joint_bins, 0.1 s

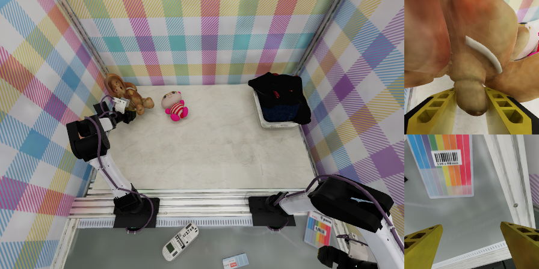R joints -141 94 63 -60 0 -113, -212 -476 74, 2 2 -100, -47 -88 -2, 92. L joints 24 120 69 12 40 30, 510 414 67, 80 -34 -50, -41 -91 -3, 37. Camera -108 0 849, 50 1 -87, -1 -100 -1

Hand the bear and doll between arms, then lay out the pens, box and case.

128 129 126 131 128 129 252 128 131 125 136 129 126 0
